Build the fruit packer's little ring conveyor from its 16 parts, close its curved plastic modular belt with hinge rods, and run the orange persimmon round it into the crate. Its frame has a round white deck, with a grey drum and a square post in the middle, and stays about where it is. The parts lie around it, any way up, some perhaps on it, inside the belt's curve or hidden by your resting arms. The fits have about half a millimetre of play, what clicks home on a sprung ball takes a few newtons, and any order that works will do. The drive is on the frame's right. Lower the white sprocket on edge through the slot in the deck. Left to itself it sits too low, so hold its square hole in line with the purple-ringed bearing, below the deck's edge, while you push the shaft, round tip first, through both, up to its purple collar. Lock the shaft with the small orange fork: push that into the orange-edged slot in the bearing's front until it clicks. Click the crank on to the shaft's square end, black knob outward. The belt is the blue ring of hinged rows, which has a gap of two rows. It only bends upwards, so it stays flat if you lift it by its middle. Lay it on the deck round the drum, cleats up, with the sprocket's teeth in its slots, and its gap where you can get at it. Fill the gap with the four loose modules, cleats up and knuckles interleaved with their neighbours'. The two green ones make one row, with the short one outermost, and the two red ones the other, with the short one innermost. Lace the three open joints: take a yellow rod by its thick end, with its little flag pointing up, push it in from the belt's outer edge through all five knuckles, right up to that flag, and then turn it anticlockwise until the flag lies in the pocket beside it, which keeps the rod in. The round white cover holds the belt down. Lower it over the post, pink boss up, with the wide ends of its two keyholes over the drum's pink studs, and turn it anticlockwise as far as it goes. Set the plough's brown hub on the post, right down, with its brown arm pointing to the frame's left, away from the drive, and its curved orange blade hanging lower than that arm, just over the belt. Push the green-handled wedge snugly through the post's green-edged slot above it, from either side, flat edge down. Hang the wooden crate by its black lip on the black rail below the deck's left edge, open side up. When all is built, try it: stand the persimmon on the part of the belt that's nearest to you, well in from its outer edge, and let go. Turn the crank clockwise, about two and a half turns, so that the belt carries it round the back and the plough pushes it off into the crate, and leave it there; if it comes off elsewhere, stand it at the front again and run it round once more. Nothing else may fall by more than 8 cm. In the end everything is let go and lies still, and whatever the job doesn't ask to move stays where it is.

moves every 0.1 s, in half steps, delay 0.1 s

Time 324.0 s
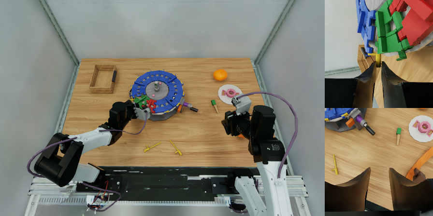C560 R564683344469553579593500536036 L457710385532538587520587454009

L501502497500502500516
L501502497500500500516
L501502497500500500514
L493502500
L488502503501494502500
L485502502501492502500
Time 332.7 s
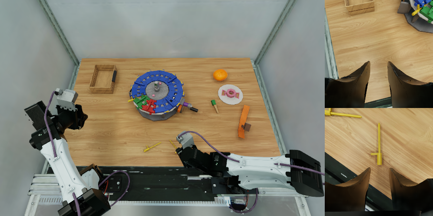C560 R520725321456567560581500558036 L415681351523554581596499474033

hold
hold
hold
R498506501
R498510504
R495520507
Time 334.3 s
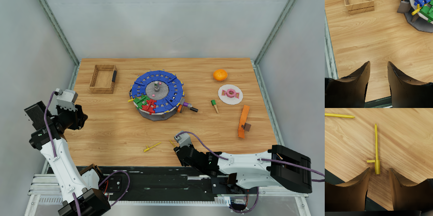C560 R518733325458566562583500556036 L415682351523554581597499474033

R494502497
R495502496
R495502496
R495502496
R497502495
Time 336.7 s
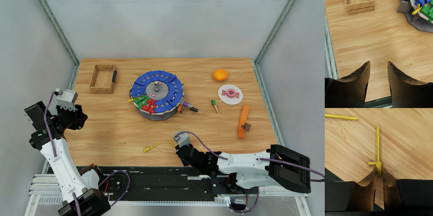C560 R517733325456566561581501558009 L414682351522554581597499474033

hold
R502486499
R502472499
R502442499
R499414503
R483406510499510514492
R473418513496516525492
R471452514490522534492
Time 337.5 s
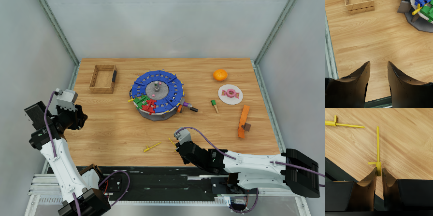C560 R516721325453564560581505558010 L414682351522554581597499474033

R466468517487526540492
R455466522488530551492
R444462523489530557492
R441466523489530560492
R442470524489532560492
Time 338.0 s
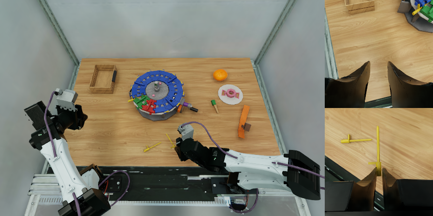C560 R510719327448559562585528545010 L414682351522554581597499474033

R442466527488532563492
R440462528489532564492
R441458530490534566492
R442454532491534568492
R445454532493536567492
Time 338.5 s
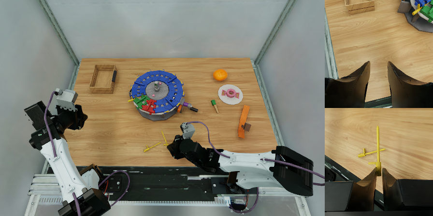C560 R502719329442549565578555529010 L414682351522554581597499474033

R446450534493536567492
R447446536493538567491
R447444533494538569492
R449444532492538570492
R452444533492538570492
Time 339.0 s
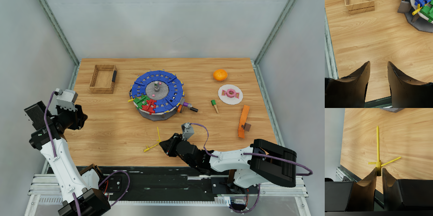C560 R493717333441537572562577511010 L414682351522554581597499474033

R455442533494536569492
R456438532494534566491
R462436529497530558492
R468432533499526549492
R474434534501522541491
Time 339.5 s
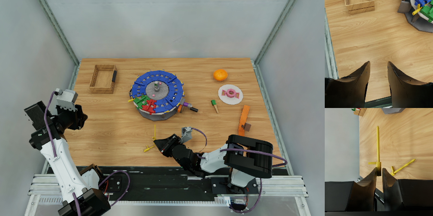C560 R488716336444527578542591499010 L414682351522554581597499474033

R479446535501518534492
R482458533502516527492
R484462532502514524492
R487462533501514522491
R489462529502512520492
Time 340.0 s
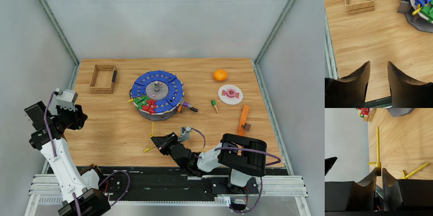C560 R486713339445523580533594496010 L414682351522554581597499474033

R488464523503510517492
R490468518504510514492
R490468518504508514491
R490470518504508514492
R490470518503508512492
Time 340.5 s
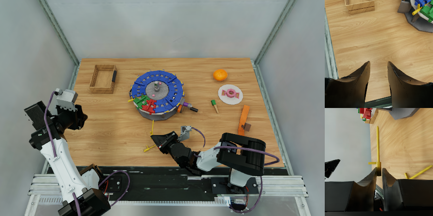C560 R486712339445521581531595496010 L414682351522554581597499474033

R490472515503508512492
R490472515503508512491
R490472515503508512492
R490472515503508512491
R490472515503508512491
R490472515503508512491
R492474514502508511492
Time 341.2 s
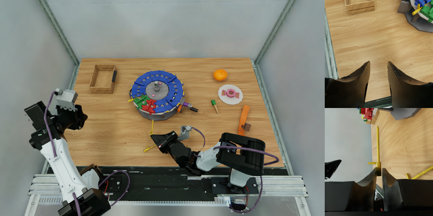C560 R485711340446520582529596496010 L414682351522554581597499474033

R497482511501506506491
R501492506
R502498503
R502498503
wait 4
R502498508501502502491
R504498511
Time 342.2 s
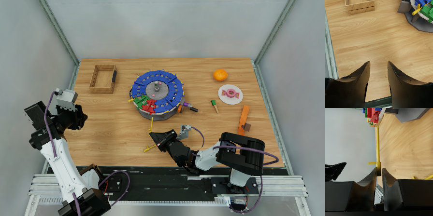C560 R484709342447518583526596496010 L414682351522554581597499474033

R504498514502502503491
R504500514
R500502507
hold
R494500494
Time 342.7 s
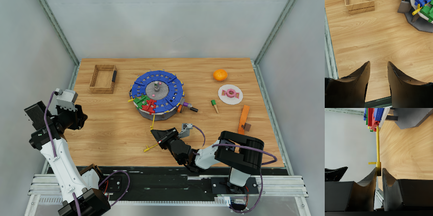C560 R486709345450516585524597496009 L414682351522554581597499474033

R493502492
R493502492
R493504492
R493502492
R493504492
R493504492
R493504492
R493504492
R493504492
R493504492
R496502493
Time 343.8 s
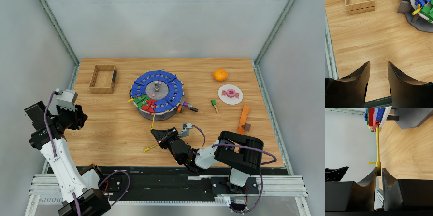C560 R486709345449516584524597496009 L414682351522554581597499474033

R497502495
R498500497
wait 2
R501502502
R501502506
R502500511
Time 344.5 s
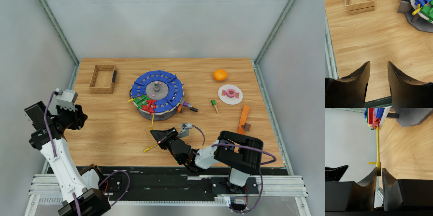C560 R485709344448516584524597496009 L414682351522554581597499474033

R504500514
R502500511
R500500507
hold
hold
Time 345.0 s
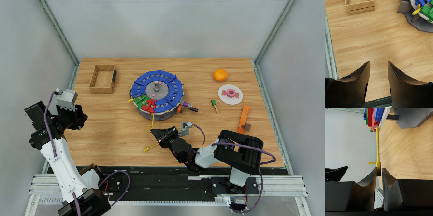C560 R485709346448517584524597496009 L414682351522554581597499474033

hold
R499498503
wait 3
R501500506
R502498511
R501498513
R501500513
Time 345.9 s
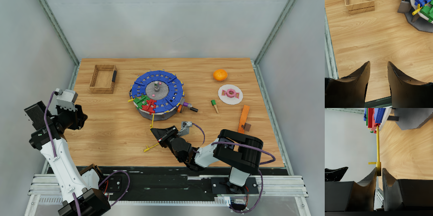C560 R486709347448516584524597496010 L414682351522554581597499474033

R500500507
hold
hold
hold
hold
